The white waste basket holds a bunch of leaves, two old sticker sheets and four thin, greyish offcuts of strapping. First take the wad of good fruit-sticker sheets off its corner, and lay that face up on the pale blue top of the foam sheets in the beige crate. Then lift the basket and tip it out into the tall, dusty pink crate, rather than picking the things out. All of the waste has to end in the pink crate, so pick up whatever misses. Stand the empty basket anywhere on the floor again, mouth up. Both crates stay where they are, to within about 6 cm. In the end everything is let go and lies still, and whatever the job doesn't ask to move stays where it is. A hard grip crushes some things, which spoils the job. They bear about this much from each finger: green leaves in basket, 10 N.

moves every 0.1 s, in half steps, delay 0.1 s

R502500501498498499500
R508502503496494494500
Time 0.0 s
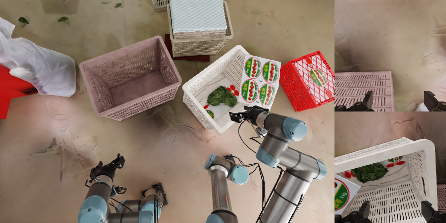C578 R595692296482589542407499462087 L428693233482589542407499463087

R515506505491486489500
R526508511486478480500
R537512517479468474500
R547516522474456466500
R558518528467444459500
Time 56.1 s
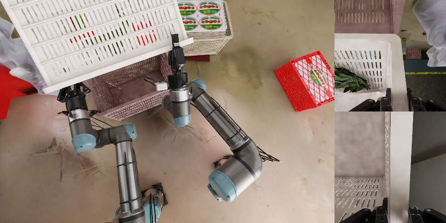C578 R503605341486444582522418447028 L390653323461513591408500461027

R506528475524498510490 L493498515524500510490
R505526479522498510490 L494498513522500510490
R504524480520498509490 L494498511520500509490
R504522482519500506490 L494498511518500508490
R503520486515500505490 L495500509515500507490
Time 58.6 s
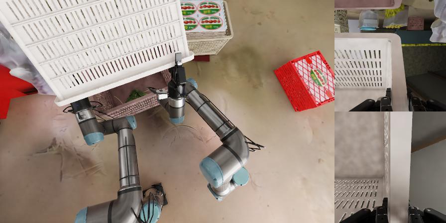C578 R507614332494422562531440426028 L388651327461481590408500461027

hold
hold
hold
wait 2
R501492496496500499490 L506498489496500499490
R505484491491500497490 L511498479492500497490
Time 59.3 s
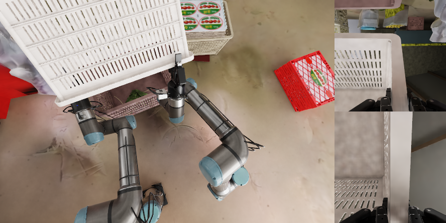C578 R506615332495421561531441426028 L388651328461481590408500461027

R507478485487500496490 L515496467489500496490
R511472480485500495490 L520494460487500494490
R511470479483500494490 L523494457485500493490
R511470479481500494490 L524494455484500492490
R511470479482500492490 L524494455484500492490
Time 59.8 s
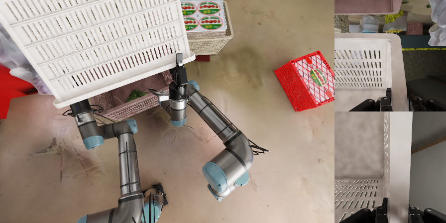C578 R507612330493424565530436429029 L390651323461487591408500460027

R511470479482500492490 L522494455484500492490
R511472479482500492490 L522492455484500492490
R510472478482500492490 L522492455484500492490
R510472478481500494490 L522492455484500492490
R510472478481500494490 L522492453484500492490
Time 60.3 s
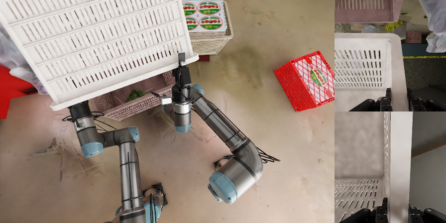C578 R509607327490431572527429435029 L393650317460497592408500460027

R510472478481500494490 L522494453484502492490
R511472479481500494490 L524494453484502492490
R510478484485500495490 L519494462487502496490
R510478484485502495490 L520494465487502496490
R510478482485502493490 L521494463487502496490
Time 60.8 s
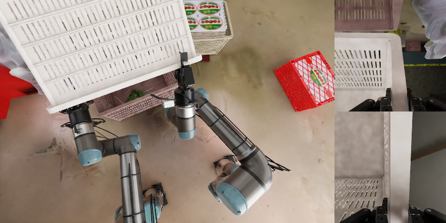C578 R510603324488438578524422442029 L395649310461507592408500461027

R511478480484502492490 L522494461485502493490
R509476480484502492490 L523492457484502492490
R510476478482502492490 L521492456484502492490
R510476478482502492490 L522492455484502492490
R511476479481502494490 L524492455484502492490
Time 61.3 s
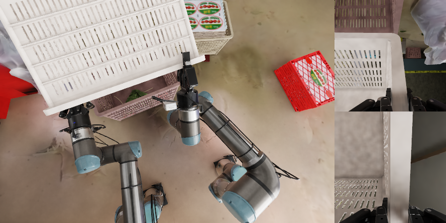C578 R511600322486445583521417448029 L398649304462515591408500461027

R510482484485502495490 L518494464487500496490
R510484484485502495490 L518492464487500496490
R510484484485502495490 L519492462485502495490
R510482482483502494490 L520492460485502493490
R509482480484502492490 L521490456484502492490
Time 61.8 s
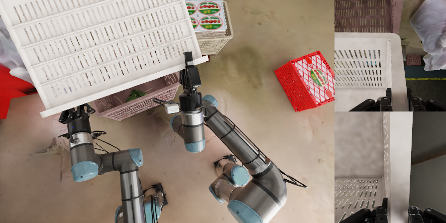C578 R512597319485453587518412455029 L401648298463524590408499462027

R511480479483502494490 L523488457484502492490
R512478477483502494490 L524488455484502492490
R511478479481502494490 L524488455484502492490
R510482482485500495490 L518488464487502496490
R510484482485500495490 L518488464487502496490
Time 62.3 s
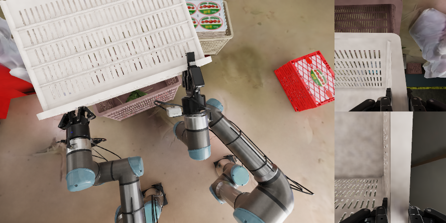C578 R513594316484461591514408463029 L404647292464534587407500462027

R510484482485502495490 L518488464487502496490
R511484480485502495490 L520488460485502493490
R511482479484502492490 L522488459485502493490
R511482479484502492490 L523488457484502492490
R511482479482502492490 L524488455484502492490
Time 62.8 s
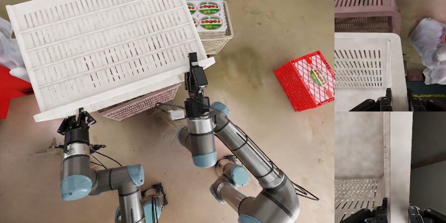C578 R515592314484469594511405471029 L406646286466541585407499463027

R511482479481502494490 L522488455484502492490
R510486482485502495490 L518490464487502496490
R510488482485502495490 L518490464487502496490
R510488482485502495490 L518490464487502496490
R511488480485502495490 L520490460485504495490
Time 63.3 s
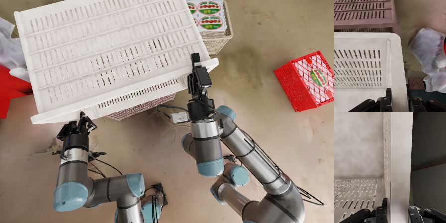C578 R516589312484478596508403479029 L409645280468550581407499464027

R511488480483502494490 L520490458484504492490
R511488480483502494490 L521490456484504492490
R513490479481502494490 L522490455484502492490
R511490480481502494490 L521490456484502492490
R513492481481502494490 L521490456483502494490
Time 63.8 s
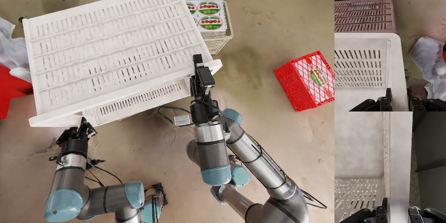C578 R517588309484487598504401487029 L412644273471558577406499465027

R513492481481504494490 L521490456481502494490
R513494481481504494490 L522490455481502494490
R513496481479504493490 L522492455481502494490
R512496483479502493490 L522492455480504491490
R512498483479502493490 L522492455480504491490
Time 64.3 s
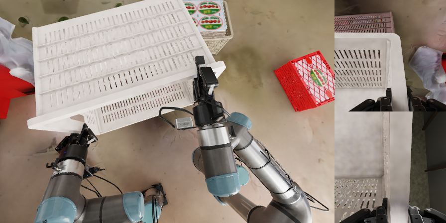C578 R518587307485497599501400497029 L415643267474566571406499466027

R511498485483502494490 L518492464485502493490
R511500485483502494490 L519494462483502494490
R511502487481502494490 L519496462483502494490
R511504487479502493490 L520496458481502494490
R511506485477504492490 L521496456479504493490
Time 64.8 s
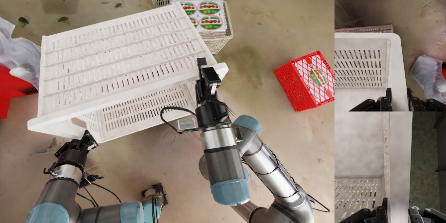C578 R519587305486507599498400506029 L417642261477573565406499467027

R513508485477504492490 L522496455477504492490
R513506487481504494490 L519496462481504494490
R512510489479504493490 L518498460479502493490
R510514489477502492490 L518498460477502492490
R511518491475504492490 L518500458475502492490
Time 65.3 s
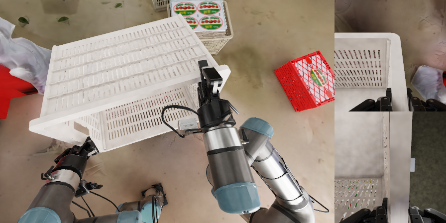C578 R521588303488519597494402519029 L420642254481581556405499469027

R511520491473504491490 L519500456473504491490
R509520492475504492490 L518502460475504492490
R510524495473504491490 L518502460473504491490
R510530495472504490490 L518502458472504490490
R509534497467504491490 L519504456470504490490
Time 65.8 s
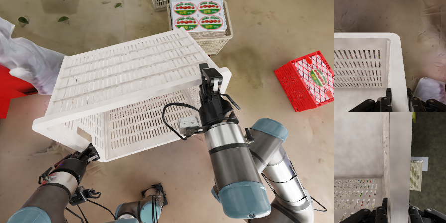C578 R522591302490532594490406531029 L423642248485588545405499470027

R509534497467504491490 L517504457470504490490
R509540497467504491490 L517504455468502489490
R510544495467504491490 L517506455468502489490
R510546495465504490490 L518506453466502489490
R510546495468502489490 L517506457467502491490
